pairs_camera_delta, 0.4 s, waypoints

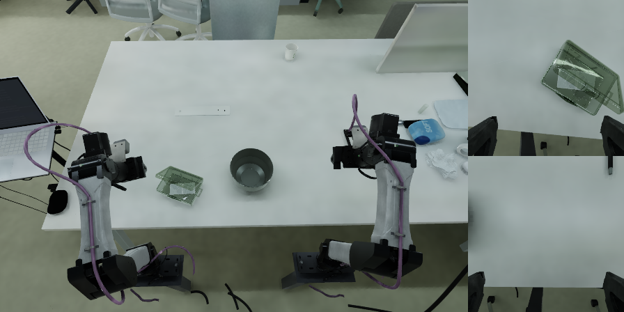R 369 10 821, -2 9 100, 100 -1 2, 90. L -336 53 841, 7 8 99, 97 -25 -5, 75. Camera 1013, 0 -52 -86

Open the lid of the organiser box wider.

L: position x=+31 y=+41 z=+67 rotation rx=+5.6 ry=+12.3 rz=-39.7 grip=-21
